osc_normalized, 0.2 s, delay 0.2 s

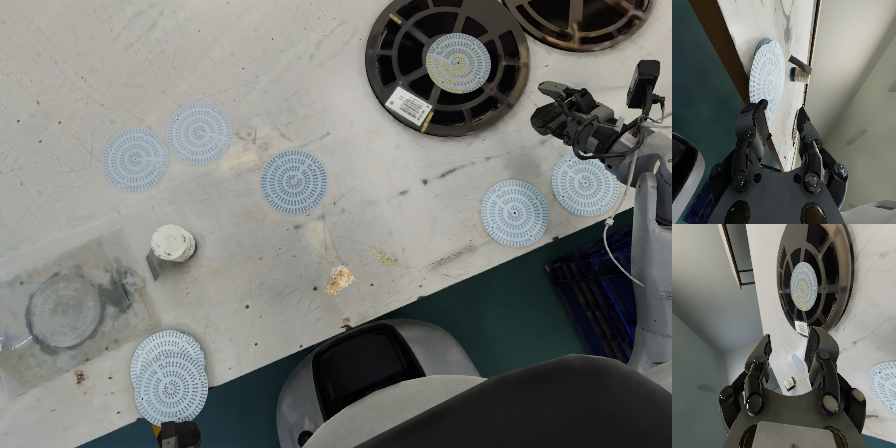R 399 -431 155, 86 18 -48, -47 -10 -88, 48. L 143 331 59, 96 -11 -26, 26 -3 97, 36. Camera 233 4 859, 15 -6 -99, -39 -92 0

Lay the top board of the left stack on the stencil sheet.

[-0.001, -0.002, -0.002, 0.000, 0.000, 0.000, 0.21, -0.069, -0.008, -0.099, 0.014, -0.100, 0.001, 0.42]
